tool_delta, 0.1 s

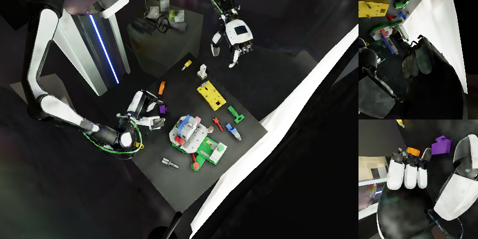R -72 1225 385, 49 87 6, 12 0 -99, 48, tips 35 111 71, 39 38 77, 22 74 5, 36 74 -9, 47 74 -25. L 174 1098 552, -58 46 -68, 67 -21 -71, 59, tips 43 -115 77, 41 -30 81, 28 -73 16, 41 -70 3, 56 -67 -11. Camera 1244, 0 96 27, 100 0 0

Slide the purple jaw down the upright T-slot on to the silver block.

R500498503501500500462t501496499i500503499 L500500500500500500503t500501500i500500500
